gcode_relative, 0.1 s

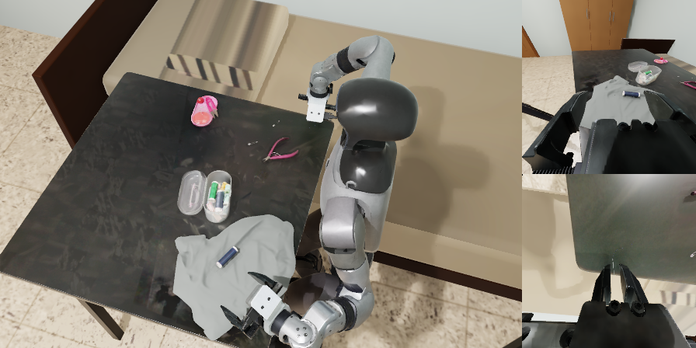R 143 -346 12, 0 0 -100, 99 12 0, 12. L 164 275 141, 89 -38 -26, -37 -92 9, 81. Camera 17 590 1054, 17 -55 -82, -95 -30 0

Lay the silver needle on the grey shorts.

T1 G91 G1 X-0.5 Y0.0 Z1.1 A0.0 B0.0 C0.0 S0.3
